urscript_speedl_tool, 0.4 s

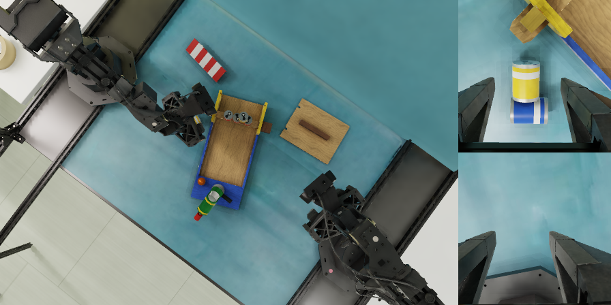R 242 900 -84, -13 98 16, 76 0 65, 40. L -94 1006 161, 34 92 18, 50 -1 -87, 47. Camera 1068, 0 100 6, 100 0 0

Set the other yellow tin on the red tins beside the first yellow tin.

speedl(in_tool([0.000, 0.000, 0.000, 0.00, 0.00, 0.00]), a=5) # right
rq_move(90) # right
speedl(in_tool([-0.032, 0.000, 0.077, 0.00, 0.00, 0.00]), a=5) # left
rq_move(56) # left
